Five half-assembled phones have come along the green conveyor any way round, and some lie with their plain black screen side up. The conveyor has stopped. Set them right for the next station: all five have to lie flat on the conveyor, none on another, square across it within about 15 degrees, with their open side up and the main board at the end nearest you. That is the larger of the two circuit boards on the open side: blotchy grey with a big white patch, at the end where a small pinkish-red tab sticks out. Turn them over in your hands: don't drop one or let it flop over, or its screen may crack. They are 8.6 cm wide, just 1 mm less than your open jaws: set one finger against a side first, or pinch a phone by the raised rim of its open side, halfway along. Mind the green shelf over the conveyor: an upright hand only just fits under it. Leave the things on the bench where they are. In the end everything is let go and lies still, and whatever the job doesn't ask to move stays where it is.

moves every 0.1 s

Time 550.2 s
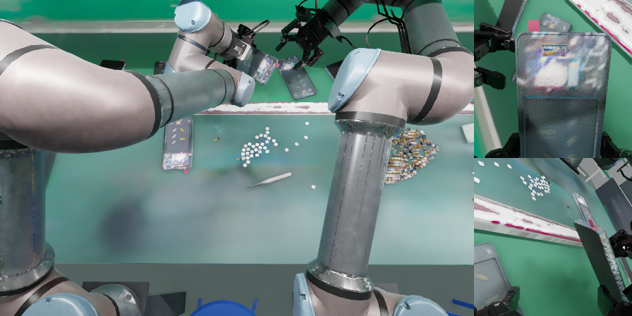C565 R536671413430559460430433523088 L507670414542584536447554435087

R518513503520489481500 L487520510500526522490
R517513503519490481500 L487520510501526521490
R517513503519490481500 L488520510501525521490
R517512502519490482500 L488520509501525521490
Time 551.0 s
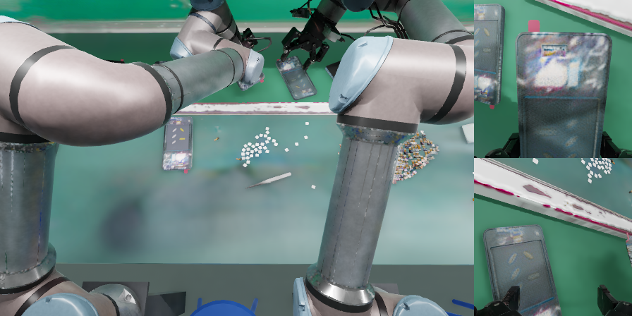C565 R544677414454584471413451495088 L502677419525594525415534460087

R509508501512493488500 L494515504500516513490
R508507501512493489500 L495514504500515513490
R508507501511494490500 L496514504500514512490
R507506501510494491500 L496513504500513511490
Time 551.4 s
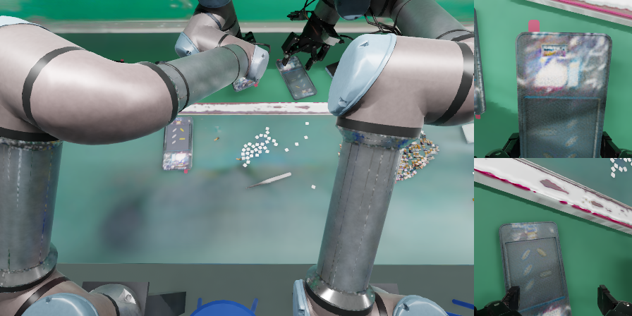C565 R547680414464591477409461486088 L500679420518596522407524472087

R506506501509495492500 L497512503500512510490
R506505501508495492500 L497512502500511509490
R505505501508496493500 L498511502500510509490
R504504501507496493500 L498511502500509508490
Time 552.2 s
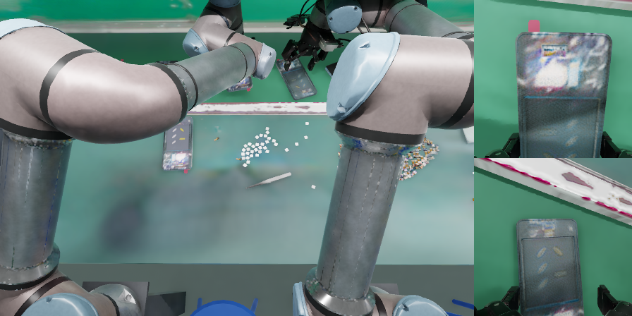C565 R550683415477597487406475476088 L499683422508597521401510488087

R501502500504498496500 L500508500500505505490
R501502501504498497500 L500508500500505505490
R500502501504498497500 L500508500500505505490
R500502501504498497500 L500508500500505504490
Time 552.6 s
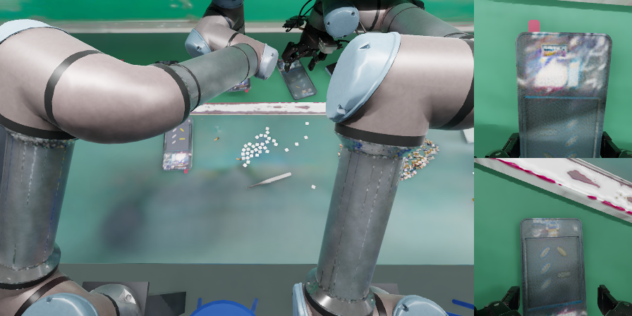C565 R550684415480598490406478473088 L498684422505598521401507492087

R500502500504497497500 L500508499499505504490
R500502500504497496500 L500508499499505504490
R501502500504497496500 L500508499499505504490
R501502500504498496500 L500508499500505504490
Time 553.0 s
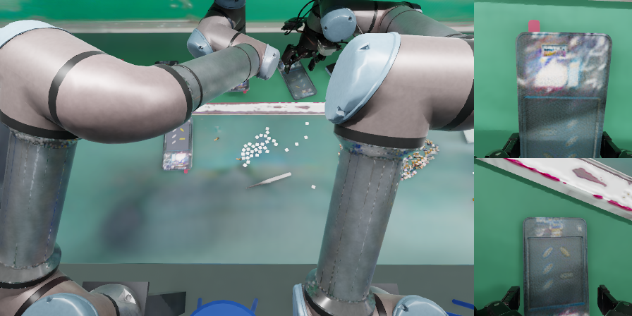C565 R551685415483598492406481471088 L498685422503598521400504496087

R501502500504498496500 L500509500500505505490
R500502501504498497500 L501508500500504504490
R499501501503498498500 L501507499500503503490
R499500500 L501506499500502502490
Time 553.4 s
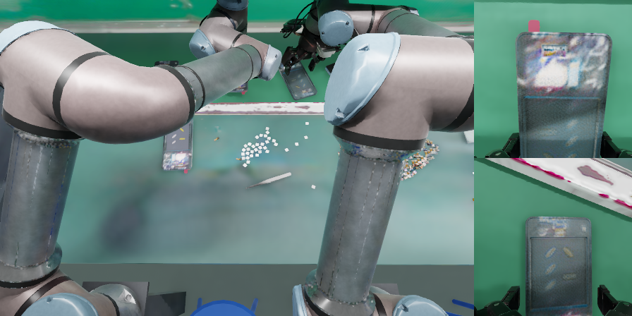C565 R551686415486599495406485469088 L498685423501598521400501500087

L501505499
R499498500 L501505498
R499498500 L501505498
R499498500 L501504498
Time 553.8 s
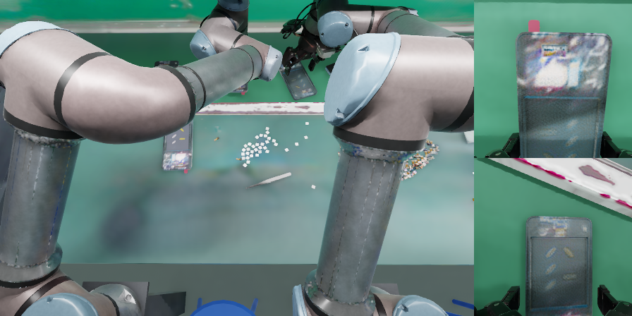C565 R551686415487599495406486468088 L498686422500598521400500500087

L501504499
L500503499
hold
hold
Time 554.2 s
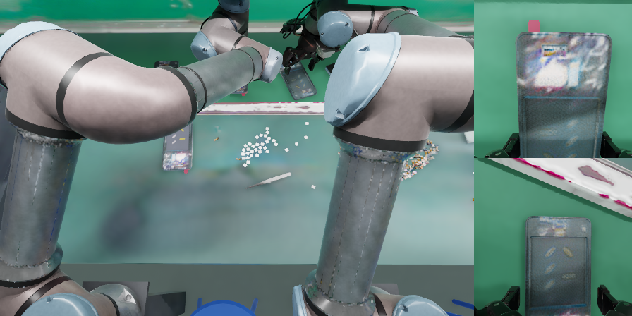C565 R551685415487599496406486468088 L498687422500598521400500501087

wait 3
R500504499 L500500500
R500507498 L500501500
R501509497 L500503500
R501511496 L500503500
R501512497 L500505500
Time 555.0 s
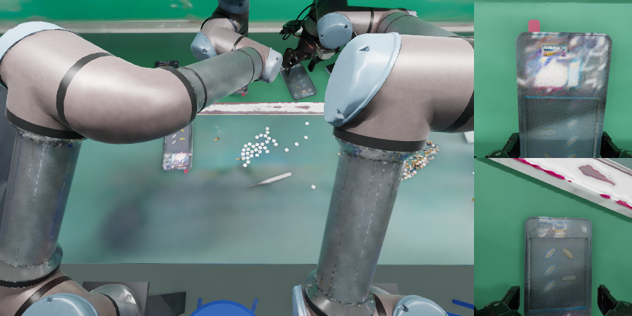C565 R551686414487599496406486468088 L498687422500598521400500501087

R501512498 L500506500
R501511498 L500506500
R500510499 L500506500
R500510499 L500507500
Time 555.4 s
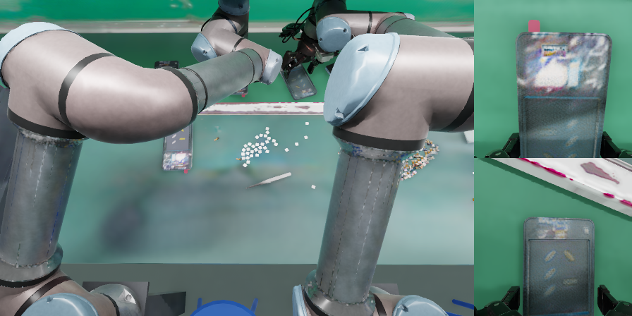C565 R551688414487599496406486468088 L498689422500598521400500501087

R500509499 L500506500
R500508499 L500506500
R499507499 L500505500
R498506499 L500505500
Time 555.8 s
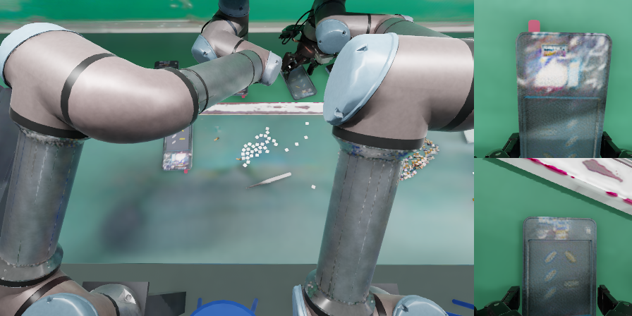C565 R551690414487599496406486468088 L498690422500598521400500501087

R497505498 L500505500
R496504498500500499500 L500505500
R496504498500500498500 L500505500
R496504498501500497500 L500505500
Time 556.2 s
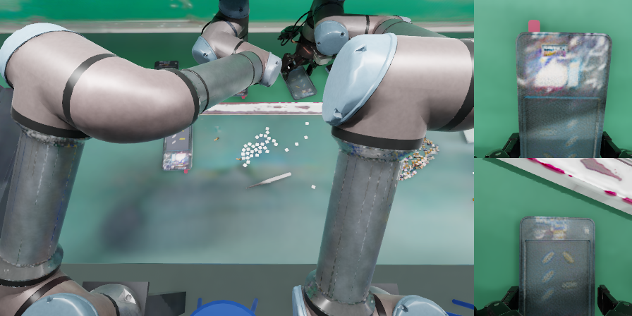C565 R550690414487599496406486468088 L498691422500598521400500501087

R497504499501500496500 L500505500
R497504499501500495500 L500504500
R497503499502500494500 L500503500
R497503499502500493500
